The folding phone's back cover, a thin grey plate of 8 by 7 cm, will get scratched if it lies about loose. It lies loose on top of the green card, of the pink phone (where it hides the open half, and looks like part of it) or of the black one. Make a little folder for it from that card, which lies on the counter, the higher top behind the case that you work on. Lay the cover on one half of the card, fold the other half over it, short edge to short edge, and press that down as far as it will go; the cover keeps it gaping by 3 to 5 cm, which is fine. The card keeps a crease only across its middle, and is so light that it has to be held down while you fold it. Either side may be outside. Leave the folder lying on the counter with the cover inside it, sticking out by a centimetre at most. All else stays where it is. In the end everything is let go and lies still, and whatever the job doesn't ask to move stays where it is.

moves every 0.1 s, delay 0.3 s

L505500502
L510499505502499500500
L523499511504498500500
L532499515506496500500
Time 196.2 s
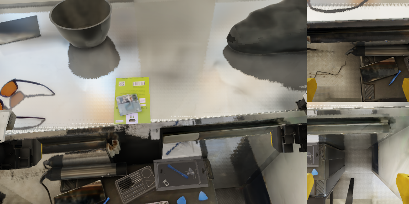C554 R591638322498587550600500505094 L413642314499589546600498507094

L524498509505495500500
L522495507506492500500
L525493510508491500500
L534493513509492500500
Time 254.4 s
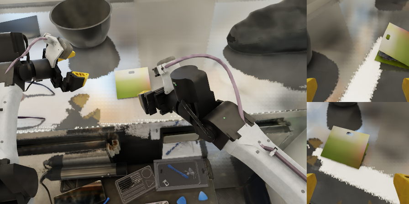C554 R505630357458547578588499548088 L444634385574539555555512417094

R509494492499500500506
R509494491499500499506
R509493491
R507490492
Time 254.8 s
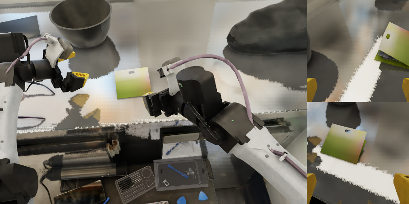C554 R508629355458548577588499548090 L444635385574539554555512417094

R506490493
R505494495
R504496496
R503497497
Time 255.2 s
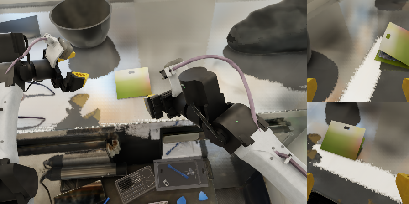C554 R509629353459549577588499548094 L444635385574539555555512417094

R503496497
R502496498
R501498499
hold
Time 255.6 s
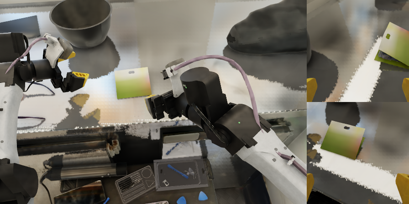C554 R510628352459549577588499548094 L444635385574539554555512417094

hold
hold
hold
hold
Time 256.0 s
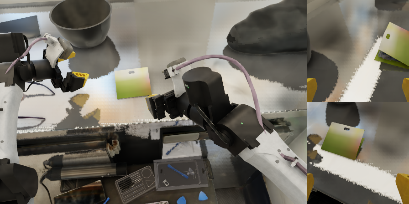C554 R510627352459548577588499547094 L444635385574539554555512417094

hold
hold
hold
hold
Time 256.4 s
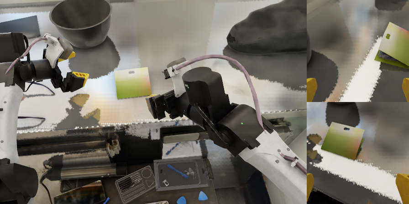C554 R510627352459548577588499547094 L444635385574539554555512417094

hold
hold
hold
hold
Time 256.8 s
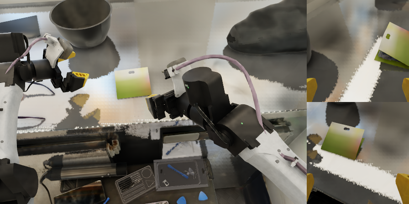C554 R510627352459548577588499547094 L444635385574539554555512417094

done
